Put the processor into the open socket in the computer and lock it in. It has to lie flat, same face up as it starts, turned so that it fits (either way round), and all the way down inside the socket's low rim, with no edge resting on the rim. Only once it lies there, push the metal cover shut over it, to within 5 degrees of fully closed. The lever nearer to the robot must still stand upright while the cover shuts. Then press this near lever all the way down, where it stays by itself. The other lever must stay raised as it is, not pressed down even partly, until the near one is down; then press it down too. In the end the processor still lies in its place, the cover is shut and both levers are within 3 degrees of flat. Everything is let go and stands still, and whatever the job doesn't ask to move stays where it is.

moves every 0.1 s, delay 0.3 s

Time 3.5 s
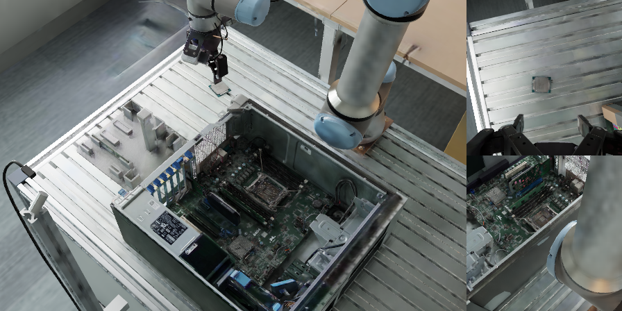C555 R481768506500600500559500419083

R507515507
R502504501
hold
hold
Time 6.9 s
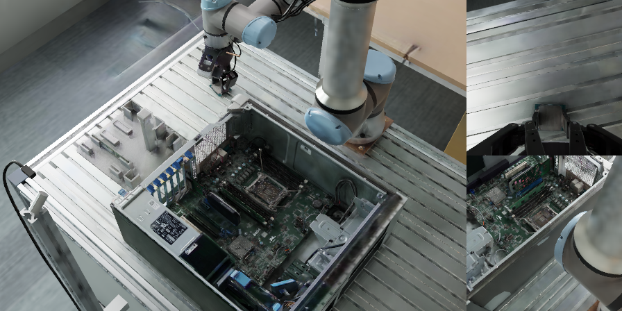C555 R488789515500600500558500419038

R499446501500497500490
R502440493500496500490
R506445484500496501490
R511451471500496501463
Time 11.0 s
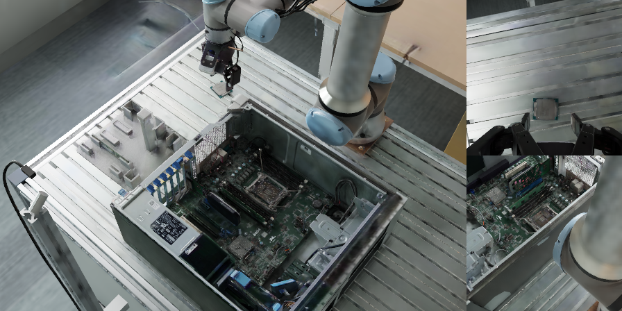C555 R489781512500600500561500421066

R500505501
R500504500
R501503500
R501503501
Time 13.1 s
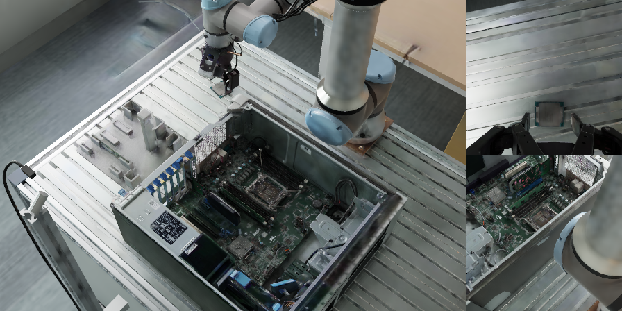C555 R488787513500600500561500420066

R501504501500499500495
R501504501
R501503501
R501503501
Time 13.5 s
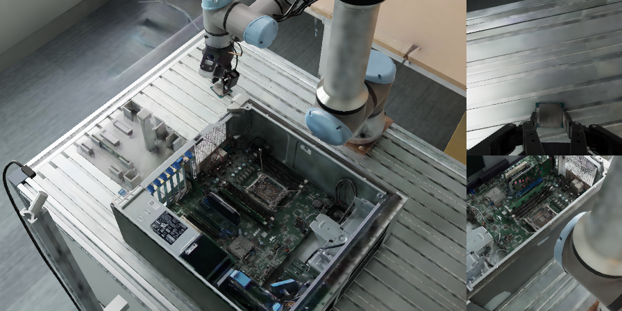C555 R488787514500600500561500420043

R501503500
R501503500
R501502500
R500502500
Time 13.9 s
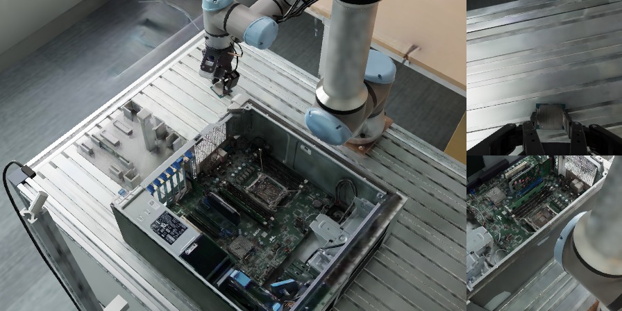C555 R488788514500600500561500421043

R500502500
R500502500
hold
hold
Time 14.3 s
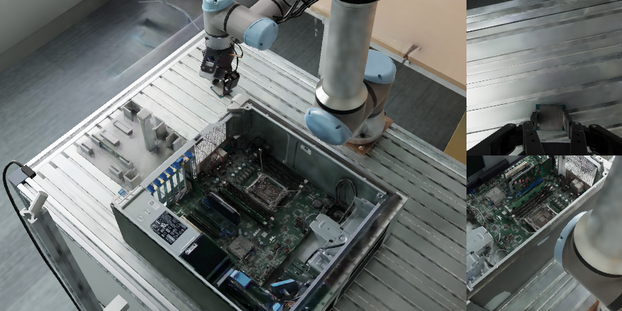C555 R489789514500600500561500421043

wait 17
R500501500
hold
hold
hold
hold
R501500499500500500460
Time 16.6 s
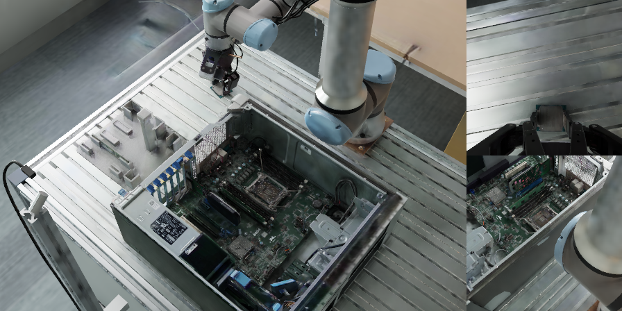C555 R488789514500600500561500421043

R501500499500500500460
R501499499499500500460
R500498500500500500462
R500499500500500500462
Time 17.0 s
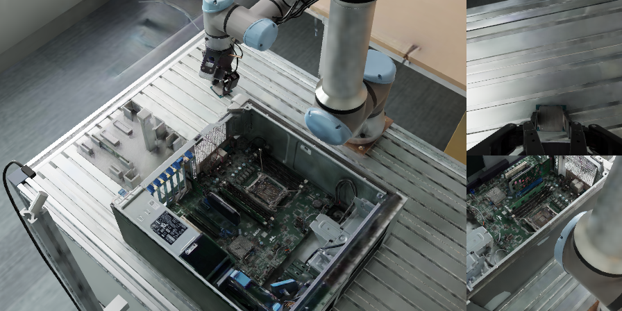C555 R489789514500600500561500421040

R500497500500500500462
hold
hold
R499499501
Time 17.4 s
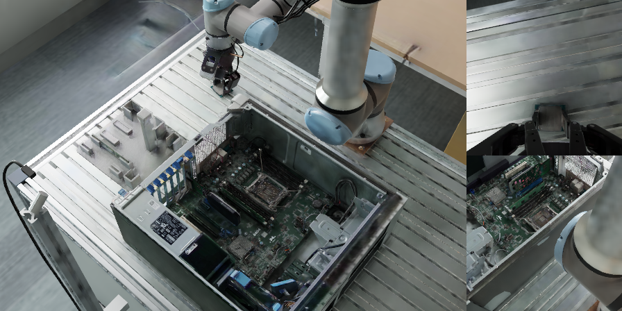C555 R489789514500600500561500421038

R499499501
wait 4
R499488501
R499478500
R500459500500499500490
R500449499500497500490
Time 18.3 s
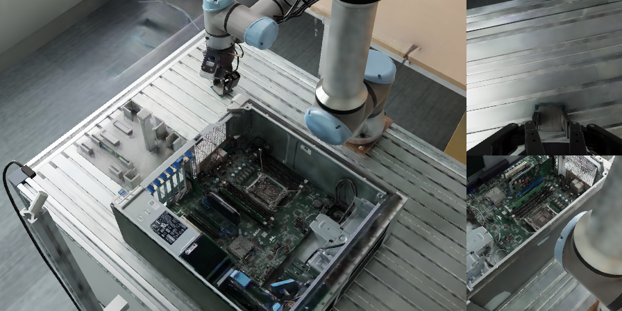C555 R489788514500600500561500421038

R503443491500496500490
R507448483500496500490
R512454471500497500490
R514457465500497500490
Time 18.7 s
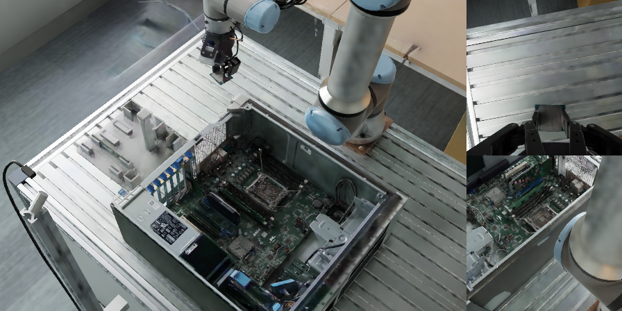C555 R489773514500600500562500422038

R516458461500497500490
R516457461500496500490
R516457461500496500490
R516458461500496500490
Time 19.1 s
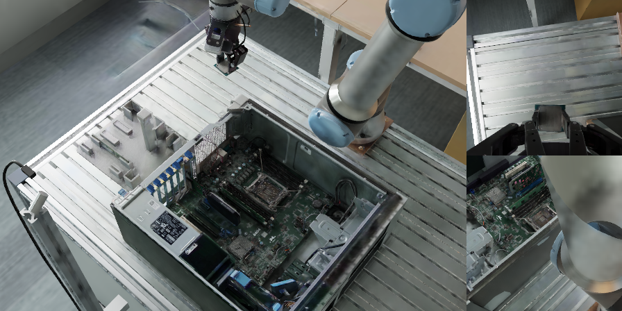C555 R493756503500600500566500425038

R516458461500497500490
R516458461500497500490
R516458461500497500490
R516458461500496500490
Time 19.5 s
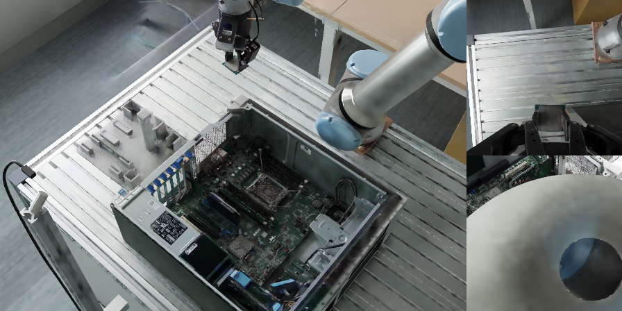C555 R499740489500600500569500428038

R516458461500496500490
R516458461500496500490
R517458462500497500490
R517458462500497500490
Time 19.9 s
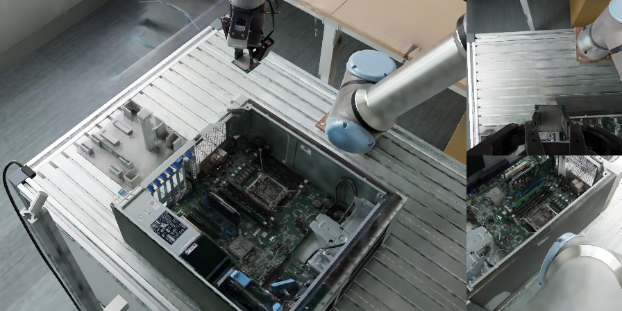C555 R505726477500600500572500430038

R511474476
R504490489
hold
hold
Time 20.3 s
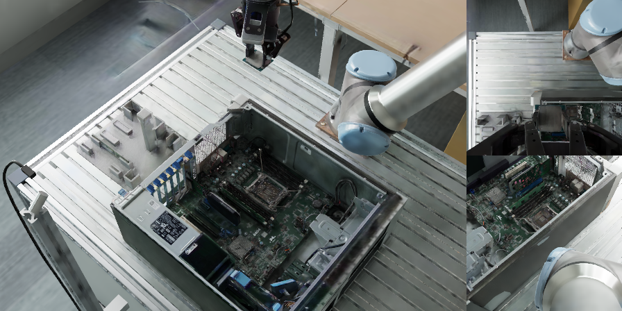C555 R511709461500600500575500434038

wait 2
R498505498
R492515495
R485530488
R480545481
R479558473
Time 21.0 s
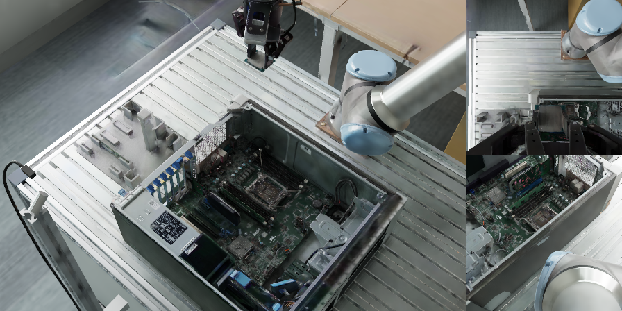C555 R511709460500600500575500434038

R482569467
R489577461
R499581458
R510581458
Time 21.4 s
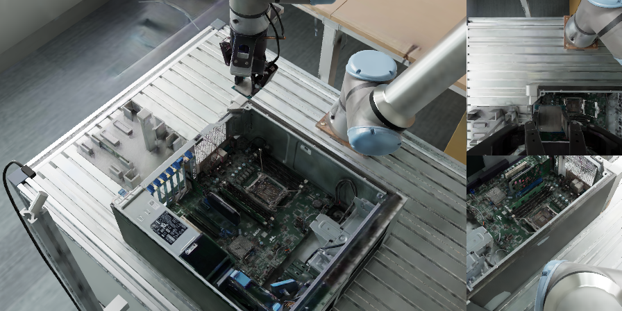C555 R504726452500600500575500434038

R520578460
R528571465
R532562470
R531550478
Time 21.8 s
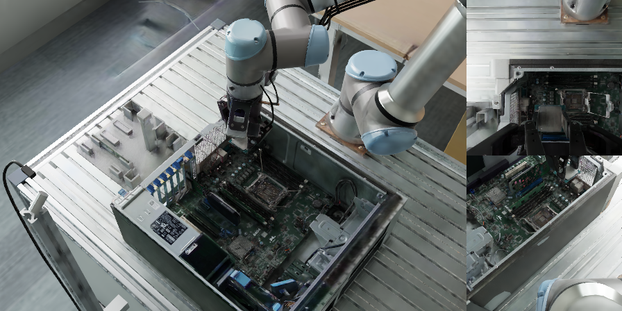C555 R504756437500600500575500434038

R526537484
R517522492
R508509496
R502502500
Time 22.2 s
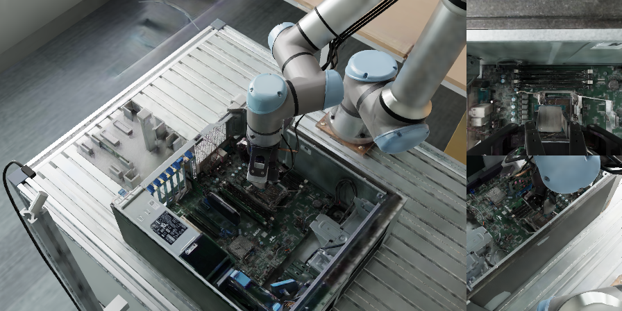C555 R515777427500600500575500434038

hold
hold
hold
R500501500500500498490
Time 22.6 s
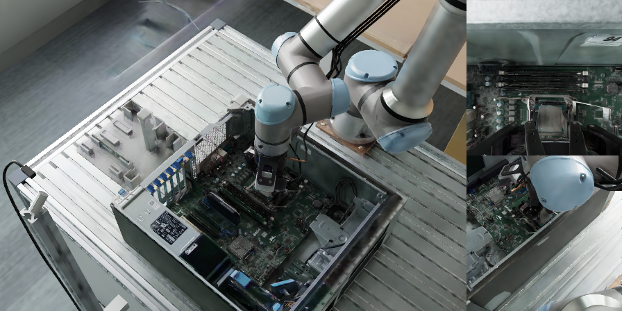C555 R518781425500600500575500434038

R500503500501500496490
R500503500501500496490
R500503500501500496490
R500502500500500497490
R500502499500500497490
hold
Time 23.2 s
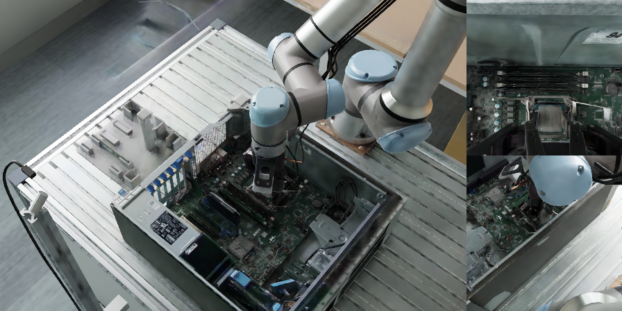C555 R518782425504600501575497434038

R499501500
R499501500
R499502500
hold
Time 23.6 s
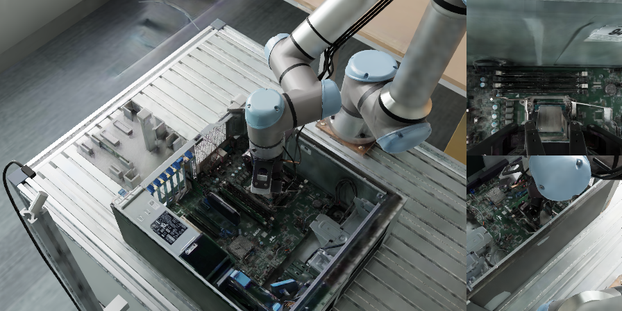C555 R519783425507600501575495434038

R499501500
R499500500
R498500500
R498501500500500501490
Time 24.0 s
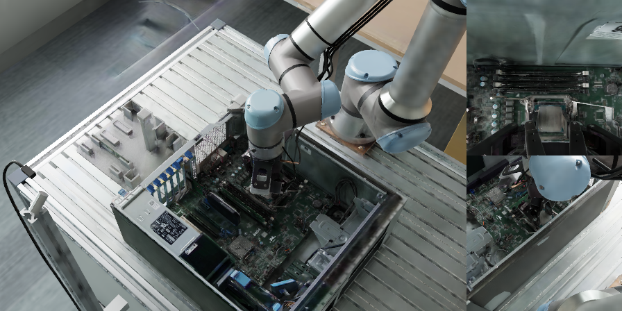C555 R518784425507600501575495434038

R499501500500500503490
R499501500500500504490
R500500500500500504490
R500501500499500504490
R500501500499500504490
hold
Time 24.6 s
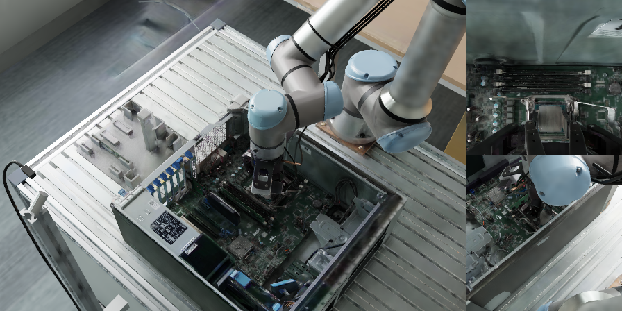C555 R518784425504600501575498434038

hold
hold
hold
R500500500500500500514
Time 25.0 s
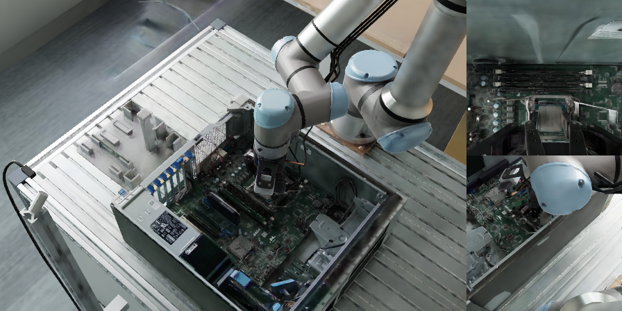C555 R518784425500600500576500434038

R500500500500500500508
R500500500500500500508
hold
hold
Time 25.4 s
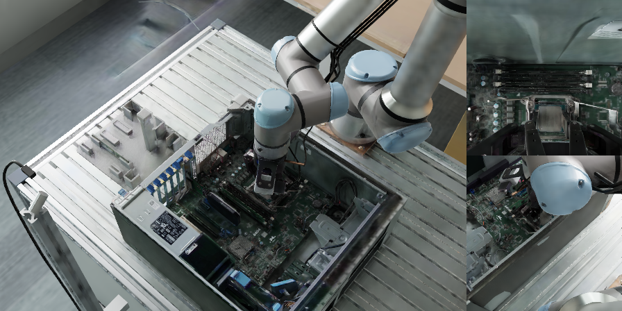C555 R518784425500600500576500434041

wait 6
R500495500
R500490500
R505479494
R510473489500501500500
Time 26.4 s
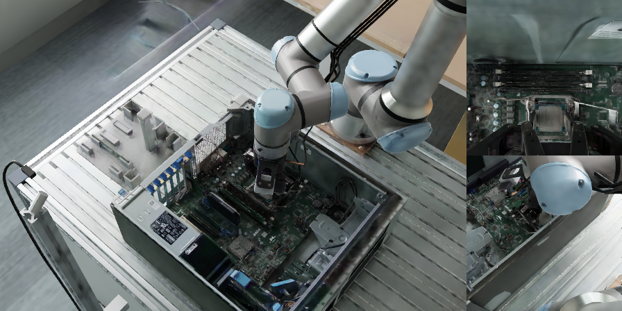C555 R518784425500600500576500434046

R518467482
R522465479
R523466478
R521468480
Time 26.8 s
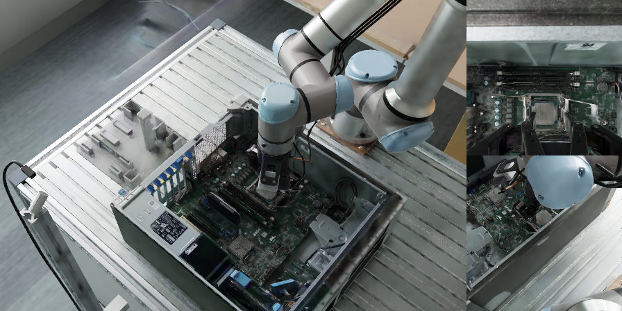C555 R521777423500600500575500434046

R512481489
R505491495
hold
hold
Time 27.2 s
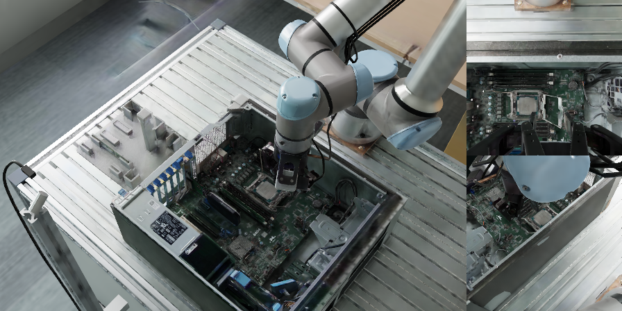C555 R529765416500600500575500434046

R504501496500500500460
R508502492500500500460
R512504489500500500460
R512504489500500500472
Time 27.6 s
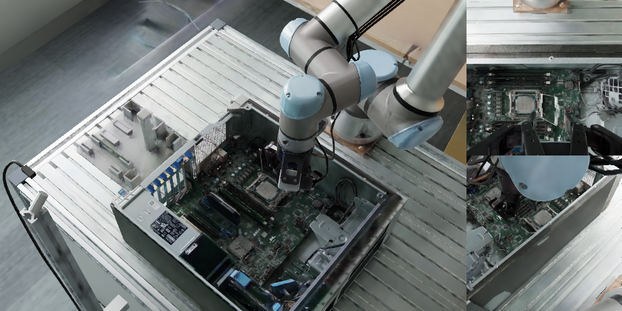C555 R529764415500600500575500434046

R509503493500500500487
R507506494
R507509494
R508511492
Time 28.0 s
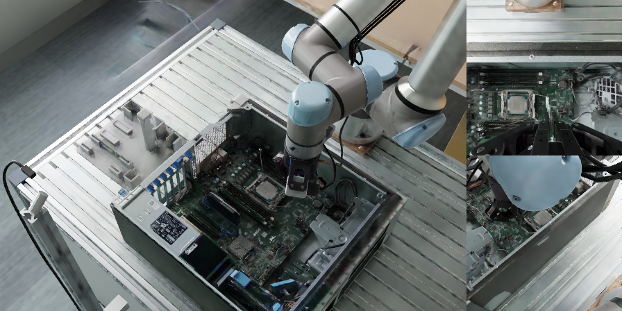C555 R533765411500600500575500434002

R506513495
R503515498
R502517499
R502512499
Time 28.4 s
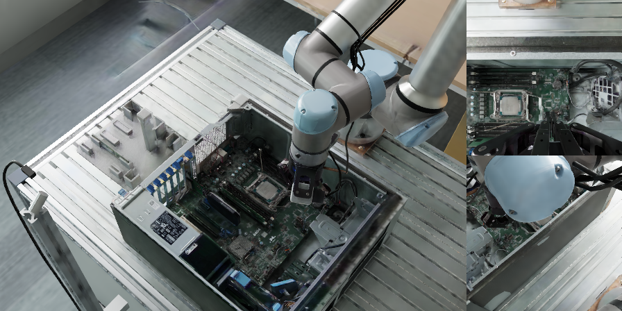C555 R535768409500600500575500434000

R500508500
R498505502
R493497506
R490488510
